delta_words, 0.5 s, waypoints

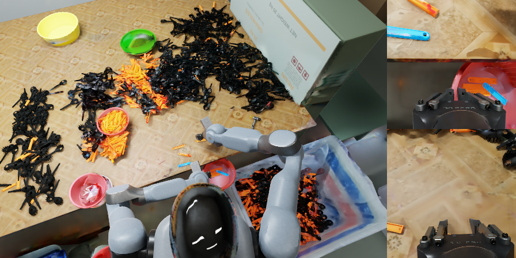R 9 1275 666, -26 86 43, 86 0 50, 41. L 32 1354 444, 11 91 39, 94 -23 27, 8. Camera 1293, -2 87 48, 100 2 0

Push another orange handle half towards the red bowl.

R right 2 down 6 near 7 tipaway 0 close 1 L right 0 tipaway 0 close 8
